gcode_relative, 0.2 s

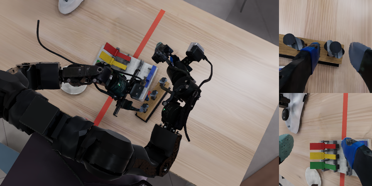R 378 -123 230, 57 58 -57, 2 -71 -70, 62. L 216 -133 129, 4 -73 -68, -100 -5 0, 34. Camera -54 -264 1370, 23 13 -96, 48 -88 0

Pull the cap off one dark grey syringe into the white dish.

T1 G91 G1 X0.0 Y0.0 Z0.0 A0.0 B0.0 C0.0 S62.2
T2 G91 G1 X-0.6 Y-0.3 Z-0.6 A0.0 B0.1 C0.0 S34.2
